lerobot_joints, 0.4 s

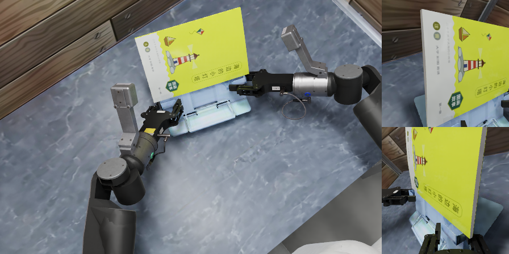R joints -15 36 13 -90 44 29 46, 441 -285 81, 68 65 -35, 44 -74 -51, 38. L joints -27 14 46 -86 -48 38 -3, 494 -113 87, 45 -74 -50, -68 -65 35, 43. Camera 184 52 965, 25 -19 -95, -60 -80 0
{"right_j1.pos": -14.7, "right_j2.pos": 36.3, "right_j3.pos": 13.4, "right_j4.pos": -89.8, "right_j5.pos": 44.0, "right_j6.pos": 29.5, "right_j7.pos": 45.9, "right_grip.pos": 54, "left_j1.pos": -27.1, "left_j2.pos": 14.0, "left_j3.pos": 45.9, "left_j4.pos": -85.9, "left_j5.pos": -47.8, "left_j6.pos": 38.3, "left_j7.pos": -2.7, "left_grip.pos": 61}

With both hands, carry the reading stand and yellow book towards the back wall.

{"right_j1.pos": -6.9, "right_j2.pos": 37.9, "right_j3.pos": 7.8, "right_j4.pos": -84.6, "right_j5.pos": 42.3, "right_j6.pos": 29.8, "right_j7.pos": 48.3, "right_grip.pos": 0, "left_j1.pos": -26.1, "left_j2.pos": 14.4, "left_j3.pos": 44.0, "left_j4.pos": -86.3, "left_j5.pos": -48.5, "left_j6.pos": 38.0, "left_j7.pos": -0.8, "left_grip.pos": 0}
